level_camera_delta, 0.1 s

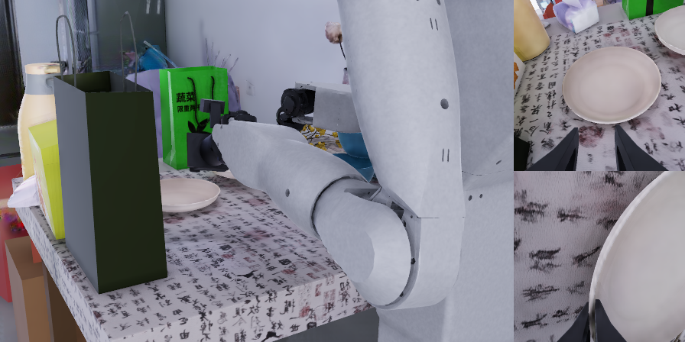R 36 414 1385, -30 89 34, -59 -46 67, 4. L -119 317 1127, -43 44 79, 90 16 40, 29. Camera 461, 0 29 96, 100 0 0

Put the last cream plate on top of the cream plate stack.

R498486505504501502496 L496500499500499500499
